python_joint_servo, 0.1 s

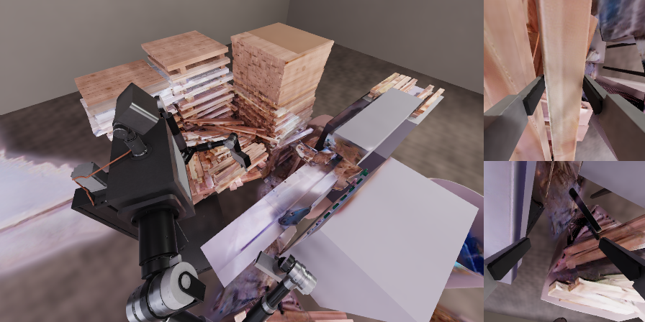R joints 122 -57 -92 -115 52 143 -14, 310 -432 54, -6 1 -100, 64 -77 -5, 82. L joints -93 -95 125 -114 -2 105 -57, 434 196 -89, 16 -20 -97, 33 -91 25, 40. Camera 184 -451 930, 20 56 -80, 94 -34 0
right.servo_j([2.132, -0.988, -1.612, -2.004, 0.904, 2.491, -0.243])
right.gripper.move(0.082)
left.servo_j([-1.632, -1.659, 2.188, -1.987, -0.034, 1.837, -0.995])
left.gripper.move(0.040)

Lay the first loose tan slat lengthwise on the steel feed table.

left.servo_j([-1.644, -1.667, 2.187, -2.013, -0.034, 1.878, -0.996])
left.gripper.move(0.025)
